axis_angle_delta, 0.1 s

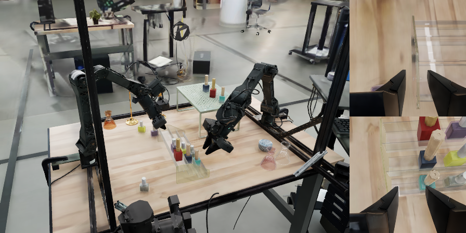R -211 11 112, 9 60 -79, 99 -16 -1, 31. L 68 98 84, -5 -49 -87, -100 8 1, 25. Camera -1062 483 789, 82 -32 -48, -37 -93 0

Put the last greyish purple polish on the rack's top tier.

right position: -3.1 -0.9 -1.3; rotation: 0.89 -0.13 0.45 6.6; gripper: 3.2
left position: 0.1 0.6 1.1; rotation: -0.03 -0.90 0.44 0.1; gripper: 2.6
